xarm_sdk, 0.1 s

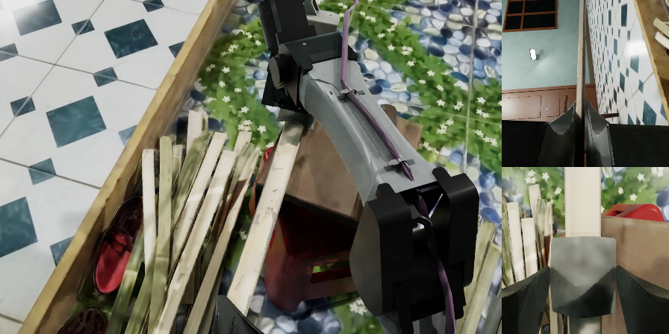R 578 -134 19, 58 -28 -77, -42 -91 1, 65. L 246 28 39, 99 -12 -10, -9 6 -99, 6. Camera 106 16 602, 52 -7 -85, -13 -99 0
right.set_servo_cartesian([578.1, -134.1, 18.6, 178.9, -39.9, -24.3])
right.set_gripper_position(634)
left.set_servo_cartesian([245.8, 28.1, 39.4, -95.6, 3.0, -97.1])
left.set_gripper_position(54)

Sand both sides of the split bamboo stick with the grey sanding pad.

right.set_servo_cartesian([563.7, -128.8, 14.4, 178.9, -39.4, -24.0])
right.set_gripper_position(501)
left.set_gripper_position(0)
